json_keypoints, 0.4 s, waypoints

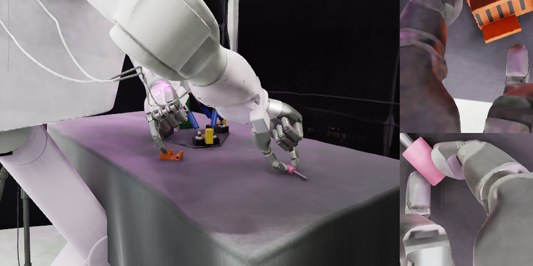R 403 -392 10, 0 -47 -88, -96 23 -13, 12, tips -45 -88 191, -45 -106 192, -27 -78 95, -8 -80 90, 11 -87 79. L 238 -123 29, 16 -19 -97, -41 -91 11, 49, tips -55 66 196, -54 126 196, -30 81 94, -8 84 90, 10 90 79. Camera -225 -891 267, 58 78 -22, 80 -60 0
{"right": {"points": [402.8, -335.4, 115.5, 418.5, -396.0, 11.8, 388.0, -388.6, 7.7], "thumb": [-45.1, -87.7, 191.3], "index": [-44.7, -106.3, 192.0], "middle": [-26.8, -78.5, 95.3], "ring": [-7.6, -80.4, 89.6], "little": [11.1, -87.3, 79.4]}, "left": {"points": [218.4, -100.6, 145.4, 224.1, -154.6, 33.0, 252.0, -92.1, 25.5], "thumb": [-55.3, 65.5, 195.7], "index": [-54.0, 125.5, 196.0], "middle": [-29.5, 81.1, 93.9], "ring": [-7.7, 83.8, 90.0], "little": [9.9, 89.5, 79.0]}}

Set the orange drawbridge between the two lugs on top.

{"right": {"points": [402.9, -335.2, 115.3, 412.9, -394.5, 11.0, 393.6, -389.8, 8.4], "thumb": [-45.6, -86.9, 191.7], "index": [-44.7, -106.4, 192.1]}, "left": {"points": [221.4, -105.0, 134.2, 227.0, -157.7, 21.6, 254.4, -98.0, 14.4], "thumb": [-54.8, 66.6, 195.5], "index": [-53.9, 125.4, 196.0], "middle": [-29.6, 81.2, 93.8]}}
